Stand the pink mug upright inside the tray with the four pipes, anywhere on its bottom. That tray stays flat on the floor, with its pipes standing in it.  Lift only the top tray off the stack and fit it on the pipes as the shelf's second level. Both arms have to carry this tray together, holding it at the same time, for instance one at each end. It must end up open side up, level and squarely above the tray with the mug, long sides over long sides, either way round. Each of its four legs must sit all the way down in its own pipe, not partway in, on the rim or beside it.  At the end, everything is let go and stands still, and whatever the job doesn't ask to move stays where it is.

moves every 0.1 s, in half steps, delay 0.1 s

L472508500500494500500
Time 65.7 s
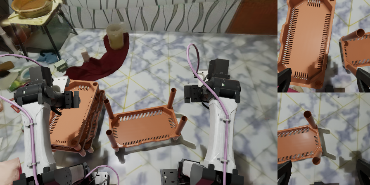C556 R554651346506586550600496495090 L419655346506590543600493501089

L441518500500488500500
L419526501500482500500
L417528505502484500500
L420526507504488501500
L420524509506488501500
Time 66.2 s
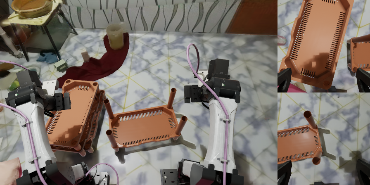C556 R554651346506586550600496495090 L406659344500591542599493514089

L444516510506494501500
L444516512504494501500
L438516512504492501500
L420522507504486501500
L438516508504490501500
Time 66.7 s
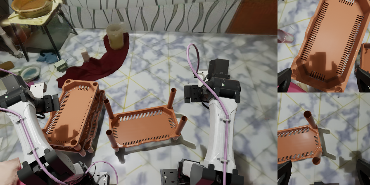C556 R554651346506586550600496495090 L392664344496591542597493524089

L440516510506492501500
L436518509506492501500
L420524507506486501500
L438518508504490501500
L438516510504490501500
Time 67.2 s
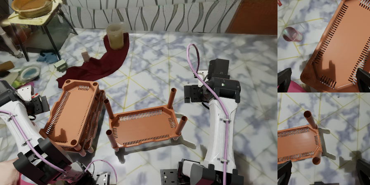C556 R554651346506586550600496495090 L378669344491591541594494535089

L432514509506490501500
L414516508506486503500
L432506511507490505500
L433504515507490505500
L428504512509488507500
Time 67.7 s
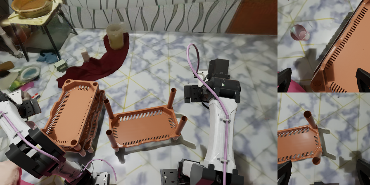C556 R554651346506586550600496495090 L366675344488591539590493543089

L410514510507484505500
L430510509505486505500
L434518511505486505500
L434524509507484507500
L420536507507480507500
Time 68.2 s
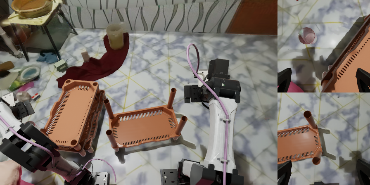C556 R554651346506586550600496495090 L354680345485591539586493550089

L433530503505484505500
L441544500504484503500
L447554501502484502500
L445572501502482502500
L456560498502486502500
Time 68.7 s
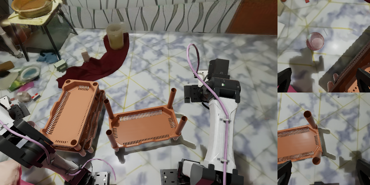C556 R554651346506586550600496495090 L343689345480590539582493557089

L464564499502486502500
L466564499503486505500
L464578499503486505500
L470566498501488504500
L474568498501488504500
